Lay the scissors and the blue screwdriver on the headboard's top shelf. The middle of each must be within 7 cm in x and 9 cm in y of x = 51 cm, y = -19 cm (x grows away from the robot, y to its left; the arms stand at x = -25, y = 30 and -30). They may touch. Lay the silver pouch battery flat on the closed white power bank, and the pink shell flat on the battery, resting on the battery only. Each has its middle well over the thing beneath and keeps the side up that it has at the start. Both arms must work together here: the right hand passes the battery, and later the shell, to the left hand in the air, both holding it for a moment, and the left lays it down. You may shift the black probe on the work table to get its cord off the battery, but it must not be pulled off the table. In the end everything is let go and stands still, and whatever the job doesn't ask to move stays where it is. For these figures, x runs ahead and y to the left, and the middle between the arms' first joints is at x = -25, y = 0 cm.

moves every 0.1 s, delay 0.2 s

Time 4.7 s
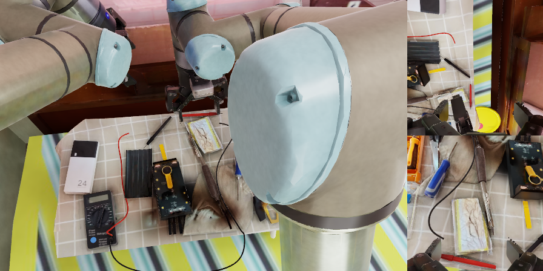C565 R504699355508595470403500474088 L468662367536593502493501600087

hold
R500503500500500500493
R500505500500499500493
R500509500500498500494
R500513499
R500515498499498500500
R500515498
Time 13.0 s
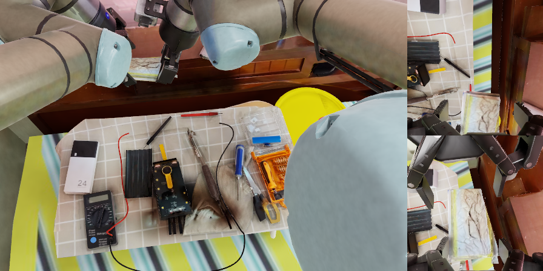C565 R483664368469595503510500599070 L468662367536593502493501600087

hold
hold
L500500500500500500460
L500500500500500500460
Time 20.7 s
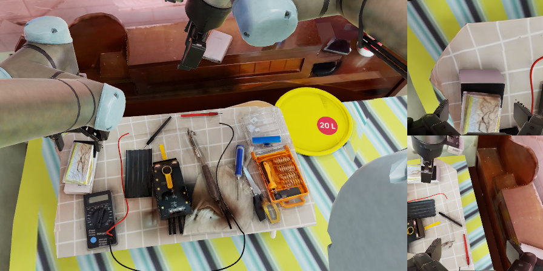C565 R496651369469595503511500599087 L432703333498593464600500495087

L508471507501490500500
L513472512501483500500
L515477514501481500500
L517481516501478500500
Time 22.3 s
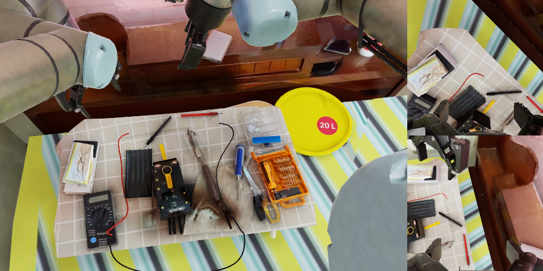C565 R496651369469595503511500599087 L453672353525595481558500581087

L518481516501478501500
L517481516500478501500
L517481516501478500500
L517480516501478501500
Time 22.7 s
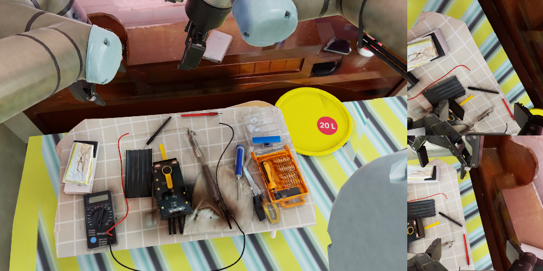C565 R496651369469595503511500599087 L458667358528595488537501593087

L517481516501478501500
L517481515500479501500
L516482514500479501500
L512486511500485500500
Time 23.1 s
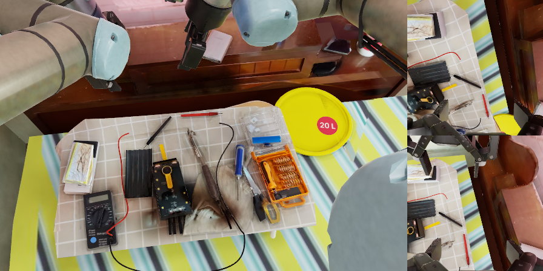C565 R496651369469595503511500599087 L465659364528596498506500600087

L509490508500489500500
L504495504500496500500
L503497501
L501499500
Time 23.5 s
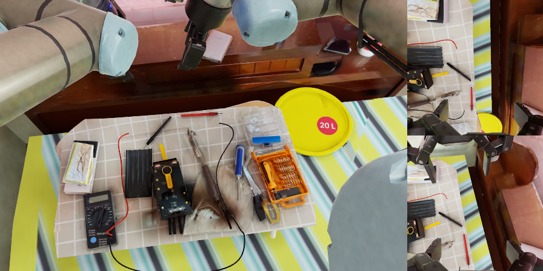C565 R496651369469595503511500599087 L467656367528596501493501600087

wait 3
R500502502501499499500
R502506506502495498500
R504512513504490496500
R506518520506486495500
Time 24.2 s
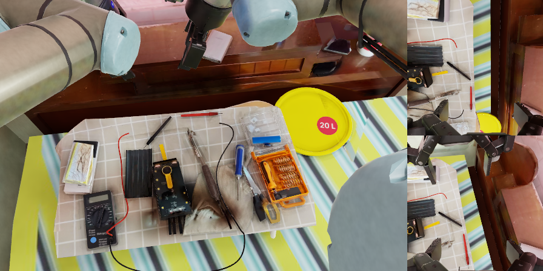C565 R496651370470595504510499600087 L468656367528596501494501600087

R508523526508482493500
R510528529509478491500
R512532533510475489500
R513536535510473488500
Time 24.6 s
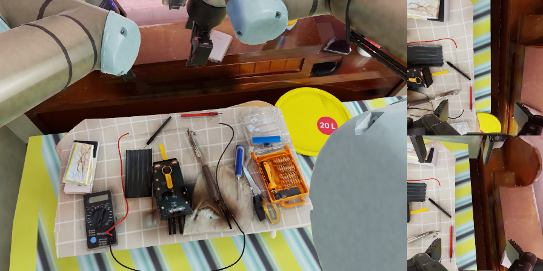C565 R499659379477597507488490599087 L468656367528596501494501600087

R514538536510471487500
R514539536509470486500
R515539535508470486500
R515539534506470486500
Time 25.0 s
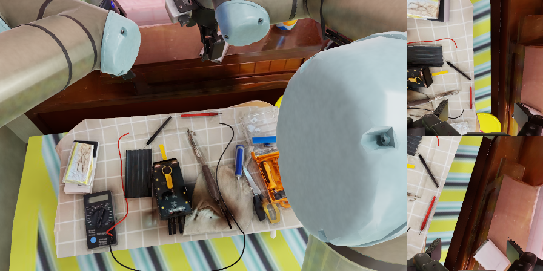C565 R504672392489598514452483586087 L468656367528596501494501600087

R515539531505471486500
R514537528504474486500
R512534524504476486500
R510529520503479488500
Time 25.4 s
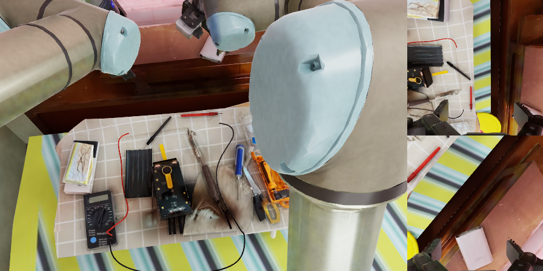C565 R510685404501598519422488561087 L468656367528596501494500600087

R508524516502483490500
R506518512501488493500
R504512507500492495500
R502506502500496498500
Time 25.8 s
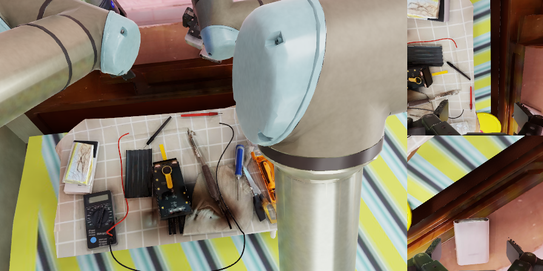C565 R514695411509597524409499541087 L468656367528596501494500600087

R500502500
hold
hold
hold
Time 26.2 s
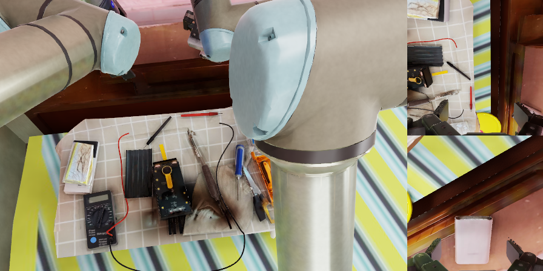C565 R514695411510596524408500539087 L468656367528596501494500600087

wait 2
R499503499
R500506499
R500510500
R500513500500501500500
R500515500
R500515500
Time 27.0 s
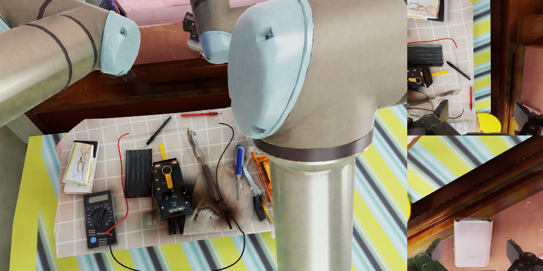C565 R514699411510597524408500539087 L468656367528596501494500600087

R500515500
R500515499
R500514499
R501512499
